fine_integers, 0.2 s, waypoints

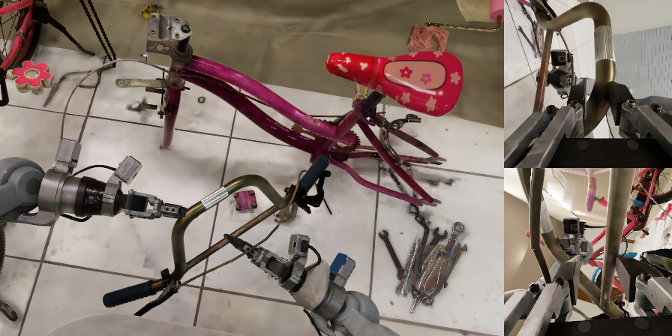R 289 59 295, 30 90 32, 25 25 -94, 36. L 301 126 387, 5 -98 -17, -14 -18 97, 21. Camera 109 -14 1196, 34 6 -94, 18 -98 0
28917,5861,29453,-12474,1061,-4139,3626,30057,12573,38699,17468,-856,1512,2143

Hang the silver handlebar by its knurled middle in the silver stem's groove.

28008,3231,27947,-12674,1118,-4109,3596,30282,12562,39078,17385,-858,1571,0
